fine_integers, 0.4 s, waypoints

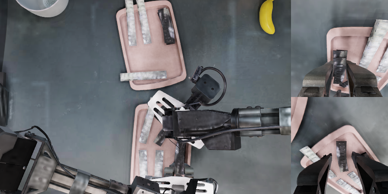R -28 -55 39, 0 0 -100, -65 -76 0, 34. L -142 -70 26, 26 -10 -96, 0 99 -10, 19. Camera -8 -11 854, 5 3 -100, 2 -100 -3
-2785,-5506,3905,29446,-10891,29,3445,-14154,-7045,2612,-239,28712,-1433,1874

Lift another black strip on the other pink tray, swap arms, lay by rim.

-2817,-5535,3832,29429,-10878,39,3374,-14174,-7042,2616,-238,28706,-1463,3126
